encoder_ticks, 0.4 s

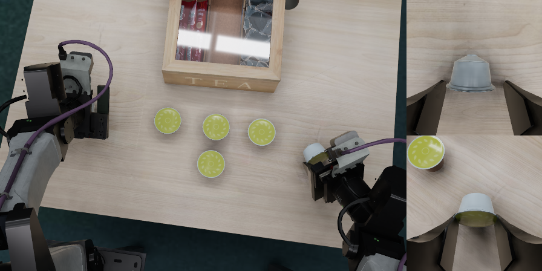R joints -9 64 11 15 -37 -25, 261 -183 41, 72 49 -50, 55 -83 -2, 47. L joints 15 86 38 -15 7 12, 286 292 17, 47 0 -88, 2 -100 1, 78. Camera 98 21 950, 20 3 -98, 14 -99 0
1941,2779,2169,2217,1631,1768,47,2216,3024,2486,1875,2125,2186,78

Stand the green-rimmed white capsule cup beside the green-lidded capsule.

2105,2726,2296,1936,1879,2006,10,2270,2924,2258,2311,2242,2190,78
